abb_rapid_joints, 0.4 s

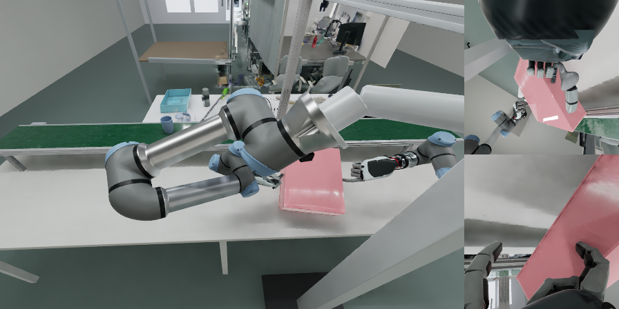R joints 20 -99 143 -184 -113 186, 237 -128 19, 56 43 -71, -49 86 14, 99, tips 21 77 195, 20 189 193, 5 133 125, -17 130 124, -39 129 119. L joints -22 -61 -146 13 118 -85, 283 257 56, 59 -77 23, -37 -52 -77, 99, tips -29 70 199, -31 182 197, -13 128 130, 9 128 128, 31 129 121. Camera -387 545 807, 72 -5 -69, -7 -100 0
T_ROB_R: MoveAbsJ [19.8,-99.2,143.1,-184.5,-112.7,186.0], vmax, fine, tool0;
T_ROB_R: g_MoveTo 98.8;
T_ROB_R: Set_thumb [21.3,77.0,194.7];
T_ROB_R: Set_index [20.4,189.2,192.6];
T_ROB_R: Set_middle [4.8,132.9,124.6];
T_ROB_R: Set_ring [-17.3,130.0,124.2];
T_ROB_R: Set_little [-38.8,128.7,118.7];
T_ROB_L: MoveAbsJ [-21.7,-61.3,-146.0,12.5,118.1,-84.5], vmax, fine, tool0;
T_ROB_L: g_MoveTo 98.9;
T_ROB_L: Set_thumb [-28.6,69.9,199.2];
T_ROB_L: Set_index [-30.9,182.3,197.4];
T_ROB_L: Set_middle [-12.7,127.8,130.1];
T_ROB_L: Set_ring [9.4,127.7,128.1];
T_ROB_L: Set_little [30.5,129.0,120.9];

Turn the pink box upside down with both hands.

T_ROB_R: MoveAbsJ [20.0,-99.3,141.8,-182.2,-111.6,190.9], vmax, fine, tool0;
T_ROB_R: g_MoveTo 99.0;
T_ROB_R: Set_index [20.3,188.3,192.7];
T_ROB_L: MoveAbsJ [-21.7,-62.8,-146.1,13.3,119.3,-89.2], vmax, fine, tool0;
T_ROB_L: g_MoveTo 99.0;
T_ROB_L: Set_index [-30.9,182.4,197.4];
